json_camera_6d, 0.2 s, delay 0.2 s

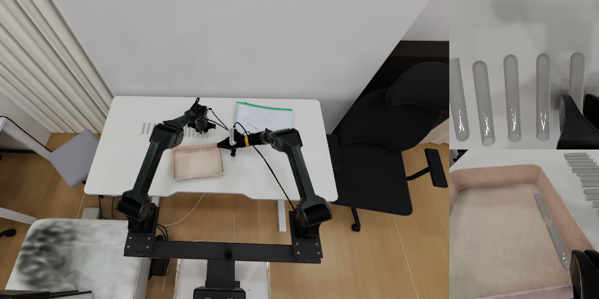R -24 -22 1202, -93 15 33, 3 -88 48, 4. L -118 -98 1285, 0 36 93, 100 6 -2, 11. Camera 1106, -1 -47 -88
{"right": {"position": [-0.024, -0.022, 1.202], "rotation": [-0.360, -0.457, -0.813, 0.031, -0.877, 0.479], "gripper": 0.004}, "left": {"position": [-0.118, -0.098, 1.285], "rotation": [0.060, -0.933, 0.355, 0.998, 0.056, -0.021], "gripper": 0.011}}

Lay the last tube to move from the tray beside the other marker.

{"right": {"position": [-0.022, -0.017, 1.208], "rotation": [-0.385, -0.457, -0.802, 0.032, -0.875, 0.483], "gripper": 0.003}, "left": {"position": [-0.119, -0.096, 1.285], "rotation": [0.052, -0.928, 0.370, 0.999, 0.049, -0.017], "gripper": 0.000}}
